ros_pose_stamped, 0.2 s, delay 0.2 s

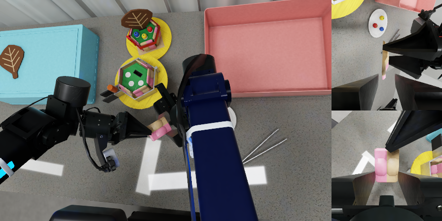R 360 -85 158, -16 59 -79, 83 51 21, 39. L 340 -45 186, -11 -80 -59, 17 -60 78, 26. Camera 322 -210 726, 13 21 -97, 3 -98 -21
right_pose: {position: {x: 0.3600, y: -0.0847, z: 0.1579}, orientation: {x: -0.433, y: -0.841, z: -0.241, w: 0.220}}
right_gripper: {position: 0.0385}
left_pose: {position: {x: 0.3404, y: -0.0448, z: 0.1864}, orientation: {x: 0.889, y: 0.051, z: -0.088, w: 0.446}}
left_gripper: {position: 0.0259}

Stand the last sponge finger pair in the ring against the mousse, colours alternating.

right_pose: {position: {x: 0.3598, y: -0.0847, z: 0.1577}, orientation: {x: -0.433, y: -0.841, z: -0.240, w: 0.220}}
right_gripper: {position: 0.0000}
left_pose: {position: {x: 0.3420, y: -0.0528, z: 0.1748}, orientation: {x: 0.892, y: 0.055, z: -0.084, w: 0.441}}
left_gripper: {position: 0.0255}
